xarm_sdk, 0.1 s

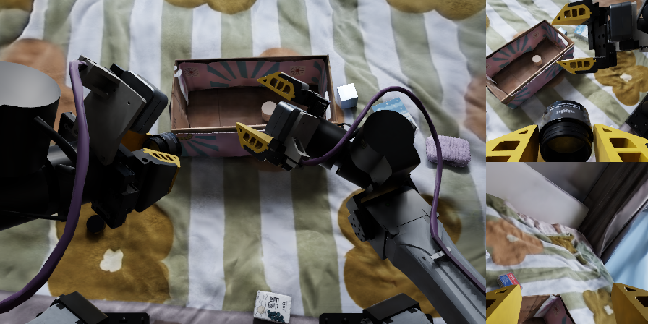R 288 -27 343, 51 86 1, 71 -43 55, 59. L 177 83 436, 50 -59 -64, -68 -72 14, 34. Camera -8 -4 865, 38 -1 -93, 0 -100 1
right.set_servo_cartesian([287.9, -26.7, 343.2, 88.6, -56.3, 150.4])
right.set_gripper_position(541)
left.set_servo_cartesian([177.3, 83.3, 436.3, 167.4, -49.2, -33.5])
left.set_gripper_position(312)

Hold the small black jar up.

right.set_servo_cartesian([260.9, -16.0, 379.3, 71.2, -48.8, 172.9])
right.set_gripper_position(551)
left.set_servo_cartesian([179.9, 72.1, 476.0, 160.3, -56.1, -26.2])
left.set_gripper_position(254)
